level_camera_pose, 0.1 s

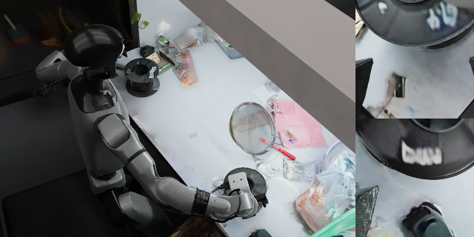R 201 1118 613, 24 87 43, 93 -33 14, 82. L -210 1117 1199, 57 82 7, -34 31 -89, 82. Camera 1199, 0 76 64, 100 0 0
R550779403524587543593467514082 L447779550557582507466531411082

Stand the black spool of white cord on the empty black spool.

R551786405524588542594468514082 L450786550556582506466530411082
